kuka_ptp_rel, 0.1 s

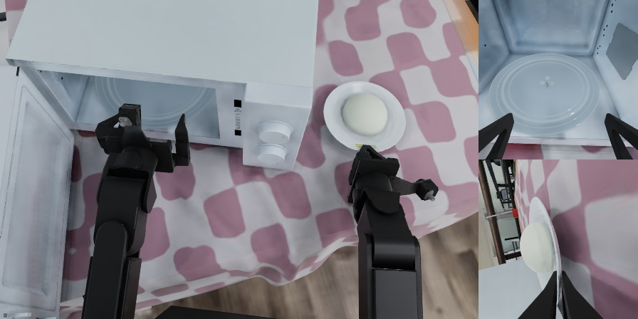R joints -1 -3 4 -97 -89 -36 -4, 469 -152 43, 89 1 -45, -45 0 -89, 5. L joints -3 -4 2 106 6 0 -32, 449 232 119, 95 1 -33, 2 -100 3, 99. Camera 110 41 795, 38 5 -92, 12 -99 0

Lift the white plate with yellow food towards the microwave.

R: PTP_REL {A1 0.05, A2 0.01, A3 -0.02, A4 -0.06, A5 -0.02, A6 0.01, A7 0.01}
R: GRIP(0.4)
